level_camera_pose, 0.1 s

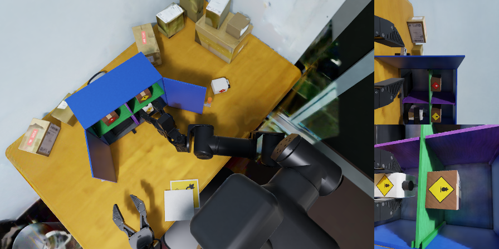R -184 954 393, -66 26 70, 73 1 68, 42. L -235 908 -8, -52 1 85, 85 0 52, 60. Camera 1028, 0 95 31, 100 0 0
R454738348434526570573501568042 L441727248448501585585500552060

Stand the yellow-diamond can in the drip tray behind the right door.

R450738354434526571573501568012
